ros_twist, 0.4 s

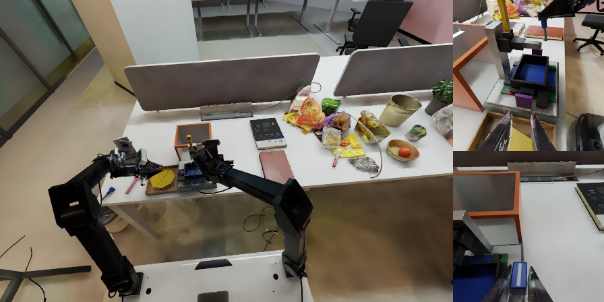R 429 -32 180, 85 -2 -52, -5 -100 -4, 14. L 416 217 146, 21 -91 -35, -97 -23 0, 21. Camera -89 -68 831, 64 -3 -77, -9 -100 -3

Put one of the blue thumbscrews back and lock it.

right_twist: {linear: {x: 0.004, y: 0.028, z: -0.043}, angular: {x: -0.12, y: -0.34, z: 0.15}}
right_gripper: {position: 0.000}
left_twist: {linear: {x: 0.000, y: 0.000, z: 0.000}, angular: {x: 0.00, y: 0.00, z: 0.00}}
left_gripper: {position: 0.022}
